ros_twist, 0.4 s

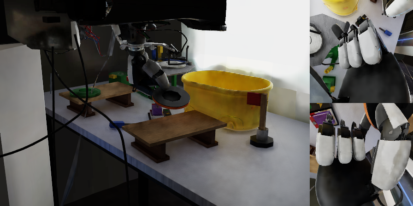R 287 -71 138, -8 -77 -63, -13 -62 78, 10, tips 34 92 72, 35 56 76, 22 77 10, 38 76 -3, 52 74 -17. L 435 172 265, 87 -27 -40, -48 -39 -78, 42, tips 32 -102 75, 33 -34 78, 21 -71 12, 36 -70 -1, 51 -70 -13. Camera -400 -886 438, 60 74 -30, 78 -63 0

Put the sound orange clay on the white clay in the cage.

right_twist: {linear: {x: 0.063, y: 0.035, z: 0.074}, angular: {x: 0.64, y: -0.16, z: -0.17}}
right_gripper: {position: 0.000}
right_thumb: {thumb_x: 0.000, thumb_y: 0.000, thumb_z: 0.000}
right_index: {index_x: 0.000, index_y: 0.000, index_z: 0.000}
right_middle: {middle_x: 0.000, middle_y: 0.000, middle_z: 0.000}
right_ring: {ring_x: 0.000, ring_y: 0.000, ring_z: 0.000}
right_little: {little_x: 0.000, little_y: 0.000, little_z: 0.000}
left_twist: {linear: {x: -0.034, y: -0.083, z: 0.081}, angular: {x: -0.59, y: 0.31, z: 0.03}}
left_gripper: {position: 0.048}
left_thumb: {thumb_x: 0.000, thumb_y: 0.000, thumb_z: 0.000}
left_index: {index_x: 0.000, index_y: 0.000, index_z: 0.000}
left_middle: {middle_x: 0.000, middle_y: 0.000, middle_z: 0.000}
left_ring: {ring_x: 0.000, ring_y: 0.000, ring_z: 0.000}
left_little: {little_x: 0.000, little_y: 0.000, little_z: 0.000}
